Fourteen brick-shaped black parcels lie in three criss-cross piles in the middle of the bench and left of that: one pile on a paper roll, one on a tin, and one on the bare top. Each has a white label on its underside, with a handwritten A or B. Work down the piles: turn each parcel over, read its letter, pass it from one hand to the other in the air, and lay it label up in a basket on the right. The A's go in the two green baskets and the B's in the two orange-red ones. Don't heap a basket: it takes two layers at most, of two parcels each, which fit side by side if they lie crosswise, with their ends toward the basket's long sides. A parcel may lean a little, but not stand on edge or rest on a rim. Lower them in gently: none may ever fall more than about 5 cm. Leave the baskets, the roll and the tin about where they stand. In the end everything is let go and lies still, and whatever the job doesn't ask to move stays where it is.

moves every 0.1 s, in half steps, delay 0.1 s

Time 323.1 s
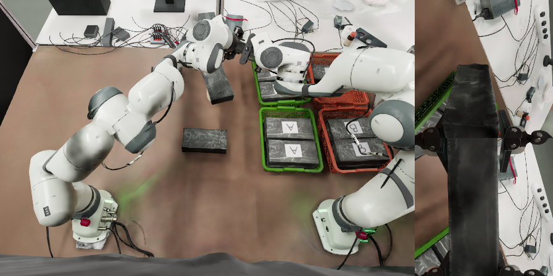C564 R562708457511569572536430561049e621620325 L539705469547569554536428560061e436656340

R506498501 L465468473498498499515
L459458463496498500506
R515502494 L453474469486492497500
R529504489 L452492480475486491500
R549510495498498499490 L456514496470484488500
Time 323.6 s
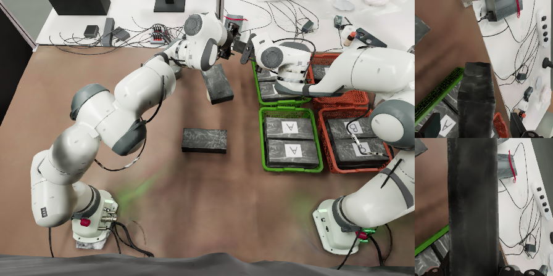C564 R564708457512569572536430561049e622620325 L531696462548571552530432566079e432644334

R562514505497496501490 L463516500470484488500
R561520525493494501490 L469518501468484487500
R555520533491492500490 L470516500468482487500
R548518536491492500490 L468516500468482487500
R551518536491492500490 L468514500468484487500
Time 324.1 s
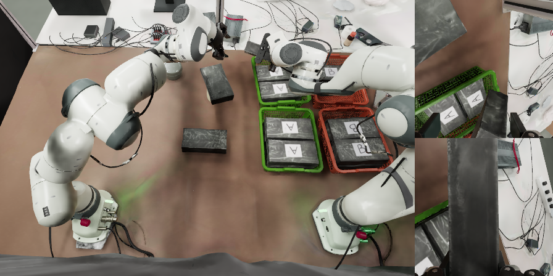C564 R580712461510572569532432566049e626619325 L522700462549578539510451586079e428641336

R560514529490492501490 L470514500468484487500
R560512524490492501490 L469514503468484487500
R558510519493492501490 L470514500469484485500
R560512515491494500490 L470514500469484485500
R562510512491494500490 L469516499468484487500
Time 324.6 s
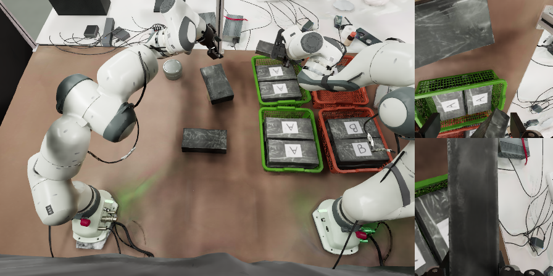C564 R596715468506577564527437573049e632621329 L515704462554580524490477597079e424640341

R564508508493494501490 L469514499468484487500
R562508505493492501490 L470512500469482485500
R564508501493492501490 L469514501469482485500
R564504499492494502490 L471516498469484485500
R564504497493494501490 L469514499468484487500
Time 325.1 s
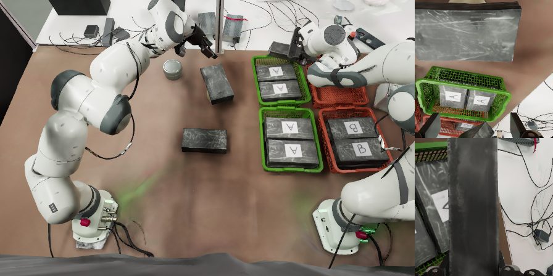C564 R613717470504581559523442579049e638621330 L507708462561578511473508596079e419640346

R564504492493494501490 L468514500468484487500
R562504491493494501490 L470514500469484485500
R563504490493494501490 L472516500469484485500
R566502489493494501490 L470516500469482485500
R564502488493494501490 L471512502469482485500
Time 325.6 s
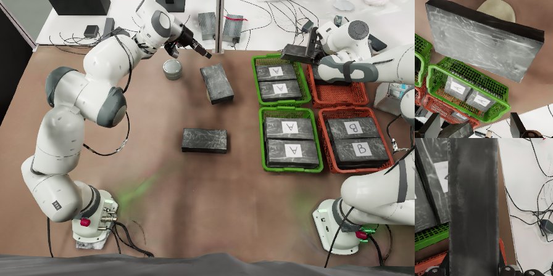C564 R631718469501584553518447583049e645620328 L500711462570571500461538584079e414641350

R563504485493494501490 L469514501469484485500
R563504482493494501490 L470514500469484485500
R562504480493494501490 L469514501469484485500
R562504480493496501490 L472514500469482485500
R560504479493496501490 L472512500469482485500
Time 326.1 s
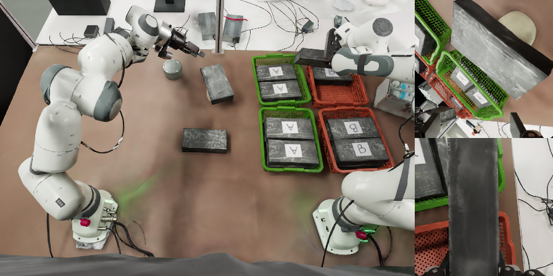C564 R649719465499588548513453587049e650620326 L492715463579561493456565562079e409642355

R560506479496494500490 L470512500469484485500
R561506477496494500490 L470512500469484485500
R561508472493494501490 L469514501469482485500
R560508471493494501490 L471514502471482486500
R532502484 L485508498484490491500
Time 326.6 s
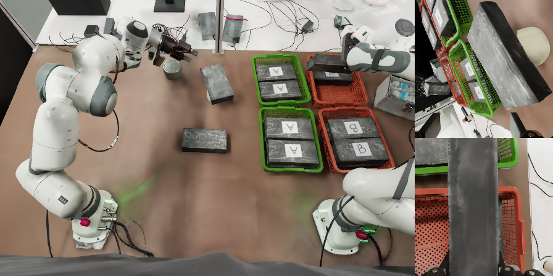C564 R666721459498590543508458590049e655619323 L485718463587548492457584533079e405642358

R526504487497498501490 L484504500486492492500
R523506483496496500490 L484504500480490491500
R541506480 L478508499481490489500
R525502489 L486506501490494494500
R509502491499498502490 L494504499491494495500
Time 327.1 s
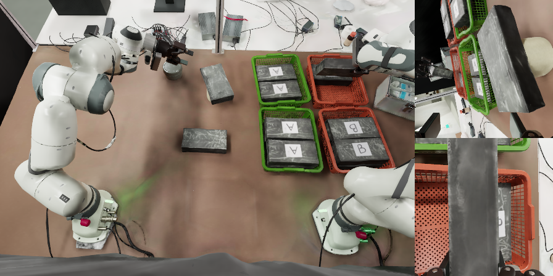C564 R675723455497592540506460592049e657619322 L480720464591540492461591516079e402643360

R510502490497498501490 L496502500490494497500
R521502487 L487506502491494495500
R516502493497498501490 L488502500493496496500
R510502494 L491502500493496496500
R511502492 L494504499493496496500
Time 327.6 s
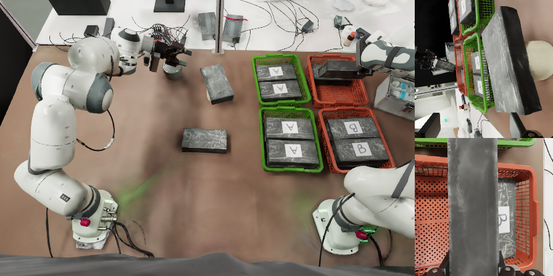C564 R678723452497592538504462593049e658619321 L479720464593537493463593507079e401643360

R513502493 L493502501493496496500
R510504494499498502490 L491504500493496496500
R504500497 L493500501
R501500498
hold
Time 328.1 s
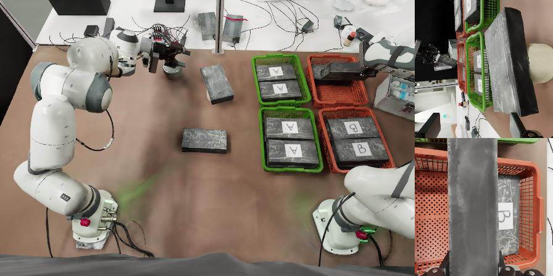C564 R681724451496593537503463593049e658619320 L477721464593535494465594502079e400643361

hold
hold
hold
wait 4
R500514500503500499490 L505514503500500496500
R500526500505500498490 L509524505499498493500
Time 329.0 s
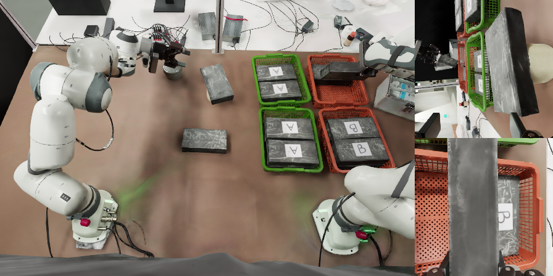C564 R681724451496593537504463593049e659619321 L477721464594534494466594502079e400644361

R500548500512502500490 L515548511501498487500
R501560498514502499490 L519556515500498484500
R502564497514500499490 L522560517499498481500
R499562497514500499490 L522558517501498482500
R500558500514500499490 L522554517500496484500
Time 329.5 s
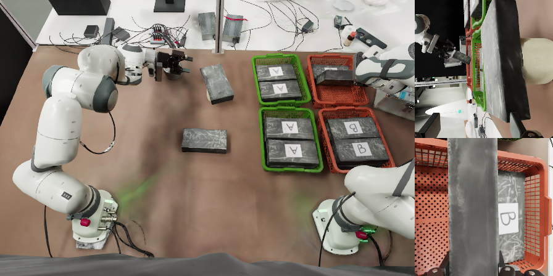C564 R681738450496589546504454589049e663622324 L481734466598522496478598501079e400654367

R499562497514500499490 L520554518500496484500
R499562497514500499490 L522554517501498482500
R503558499514500499490 L525554516501498482500
R500546500507498499490 L538546514501498487500
R499536502 L549534511499498490500
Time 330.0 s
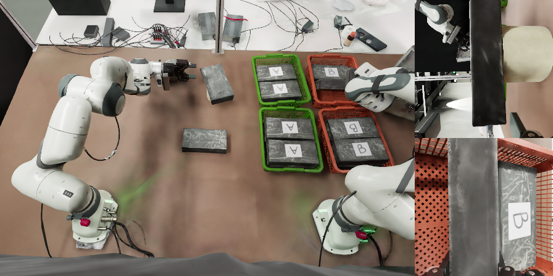C564 R681753449497583556504444583049e671629330 L487748469600507499493600500079e400671374

R500516500488500500516 L557514509
R497508498478500499516 L553508507
R494518494469500501534 L550502505
R499520502475502500528 L541504505
R505522503482502499519 L530506503
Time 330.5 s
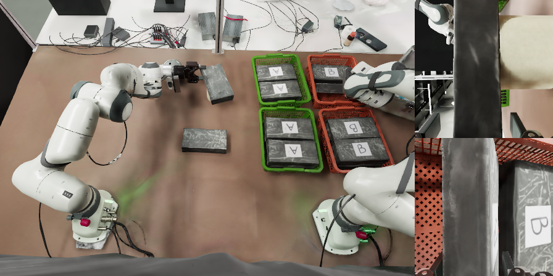C564 R680758449496590544504457590068e667630334 L500751470600504500496600500079e404680374

R504524500487500499515 L514504503500500500460
R503522499487500499507 L503502504500500500460
R504522497487500499505 L498502503500500500460
R501510503494500499500 L499504502500500500460
R500508500496500500500 L502502501500500500460
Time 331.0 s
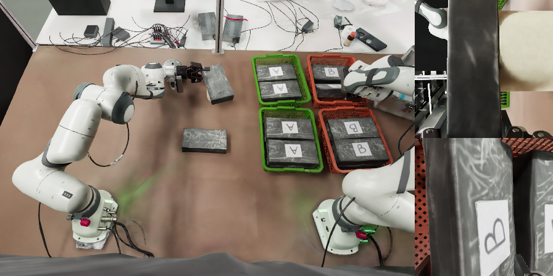C564 R680763449495594532504468595088e665632338 L503751470600503500497600500054e405683374

R504514497494500499500 L502502501500500500460
R501518498491500500500 L502502501500500500460
R502516501494502499500 L502502501499500502460
R502510501
R503504499
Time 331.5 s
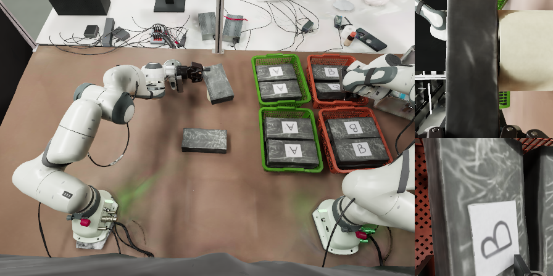C564 R680766448495596528504472596088e665634340 L503751470600503500497600500049e405683374

hold
hold
hold
hold
hold
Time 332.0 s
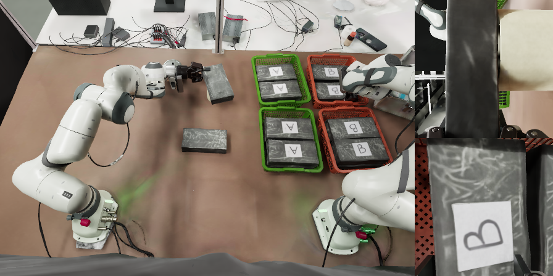C564 R680767448495596528504472596088e665634340 L503751471600504500496600500049e405683374

hold
hold
R502488497 L497486498
R502474492 L495472497
R502448485 L495446488505502496490
R499432481 L499428481508504493490
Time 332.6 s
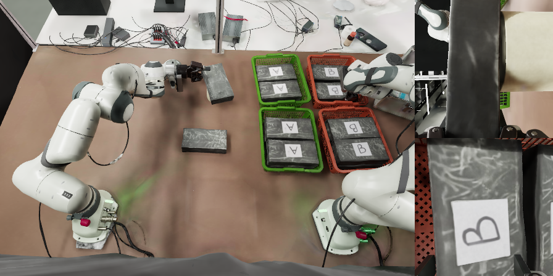C564 R681763448496596528504472596088e664632338 L503749470600505500495600501049e405680374

R497426485 L512434463516508488490
R497432489 L520446452523510488490
R491436491497498501500 L527458444525512484490
R489434491 L526456446525512484490
R474434490497496501500 L525450447528512483490
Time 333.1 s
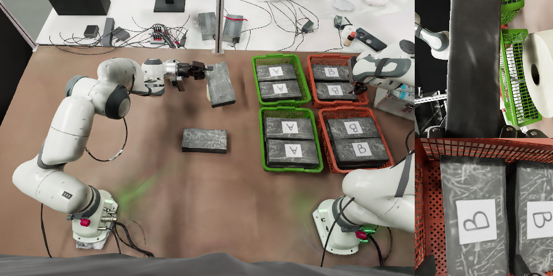C564 R680745445497596527504473596088e659624329 L508736459600498491504598519049e405670372

R465440489497496501500 L523452446528512483490
R452452487497494501500 L523454446528512483490
R447458489497494501500 L523454446528512483490
R442462486496492500500 L523452446530512483490
R443460487496492500500 L526452446530514483490
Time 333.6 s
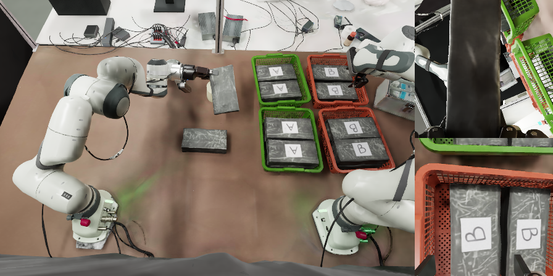C564 R670731444496597525499475597088e653618322 L515726444597489478519588544049e407665370

R446460486496494500500 L525454447530514483490
R446460486496494500500 L522456448530514483490
R443460484496494500500 L521454450530514483490
R444458485497494498500 L523454451530514483490
R444458485497492498500 L523456451530514483490
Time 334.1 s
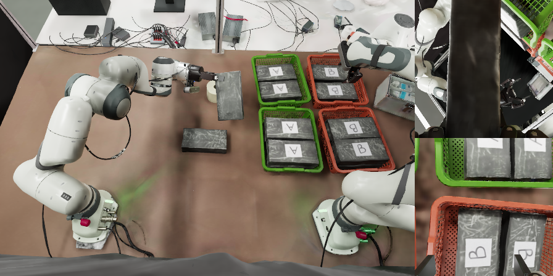C564 R655720441496598522493478597088e646614316 L521717430591486462537568563049e409663368

R446460486496492500500 L523458451530514483490
R447458484496494500500 L520458452530516483490
R447458484496494500500 L521456454532516484490
R445458483496494500500 L521458454532514484490
R445458483496492500500 L521460454530514483490
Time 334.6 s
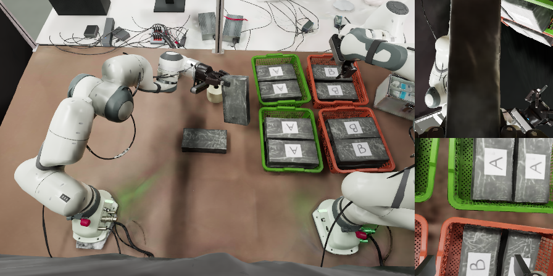C564 R641709438496598518486481597088e640612310 L528708417583488446554541574049e413662365

R448458482496492500500 L519460453530514483490
R446456481496492500500 L517462457530516483490
R446456481496494500500 L516462459530514483490
R448458482494494499500 L519462458530516483490
R447458480495494497500 L516468463532514484490
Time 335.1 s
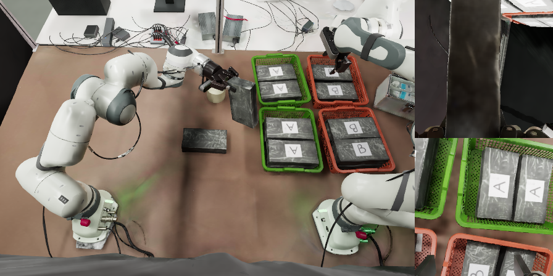C564 R628698434496599515480485597088e636611305 L534701405574495433567510573049e416661363

R449458481497492498500 L512470470532516484490
R450458479497492498500 L505478482528508479490
R450458479496494500500 L503482486525504473490
R447456480496494500500 L500490491535500458490
R448456478496492500500 L500488496547500444490
